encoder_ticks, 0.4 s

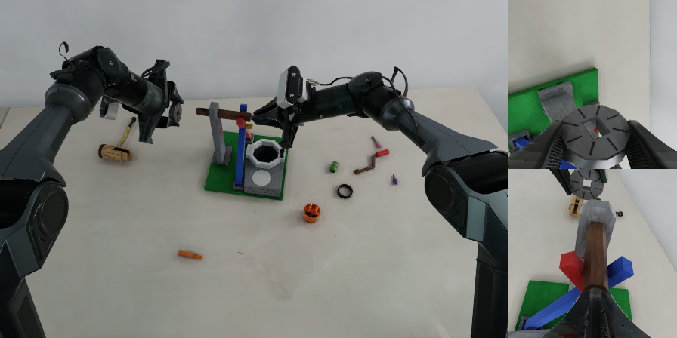R joints 14 130 -103 68 55 -106, 493 -12 183, 24 85 -47, 97 -20 14, 10. L joints 0 122 -106 -25 55 -68, 514 170 186, 40 -36 -85, 84 -23 49, 46. Camera -2 27 714, 56 -3 -83, -5 -100 0
2206,3532,876,2827,2671,838,10,2044,3440,840,1767,2672,1280,46

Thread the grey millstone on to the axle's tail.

2206,3532,876,2827,2671,838,0,2008,3455,808,1801,2657,1195,34
